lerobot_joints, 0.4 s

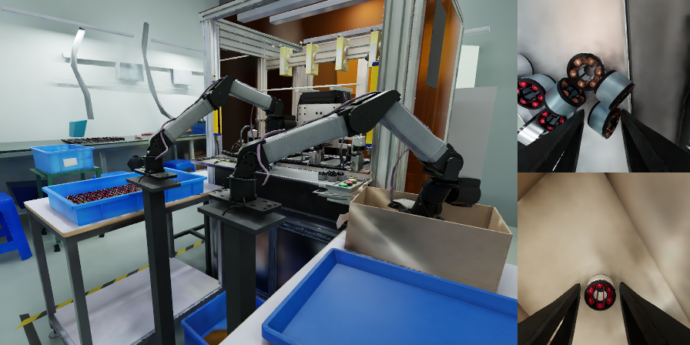R joints -44 160 122 -58 -19 -107, 379 -516 27, 15 30 -94, 89 -46 -1, 48. L joints -21 143 123 -72 -5 -104, 446 73 162, -1 10 -99, 99 -12 -2, 45. Camera -444 -705 376, 71 67 -21, 69 -73 0
{"right_j1.pos": -43.6, "right_j2.pos": 160.4, "right_j3.pos": 121.9, "right_j4.pos": -58.0, "right_j5.pos": -18.8, "right_j6.pos": -107.0, "right_grip.pos": 54, "left_j1.pos": -21.4, "left_j2.pos": 143.5, "left_j3.pos": 123.3, "left_j4.pos": -72.3, "left_j5.pos": -5.1, "left_j6.pos": -104.3, "left_grip.pos": 50}

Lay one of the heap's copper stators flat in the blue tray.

{"right_j1.pos": -43.6, "right_j2.pos": 160.4, "right_j3.pos": 121.9, "right_j4.pos": -58.0, "right_j5.pos": -18.8, "right_j6.pos": -107.0, "right_grip.pos": 55, "left_j1.pos": -21.4, "left_j2.pos": 143.1, "left_j3.pos": 121.7, "left_j4.pos": -70.5, "left_j5.pos": -4.8, "left_j6.pos": -103.8, "left_grip.pos": 49}
